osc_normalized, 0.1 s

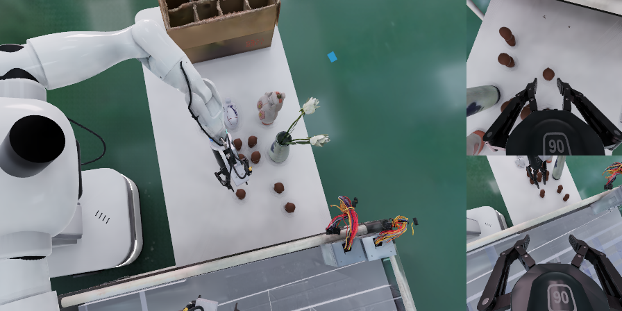R 342 -353 339, 27 44 -85, 94 -32 13, 95. L 454 -16 83, 18 -47 -87, -94 -35 0, 50. Camera 404 -215 1333, 4 24 -97, 99 -15 0

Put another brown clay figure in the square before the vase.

[0.000, 0.000, 0.000, 0.000, 0.000, 0.000, -0.92, 0.001, -0.013, 0.001, 0.000, 0.000, 0.000, -0.03]
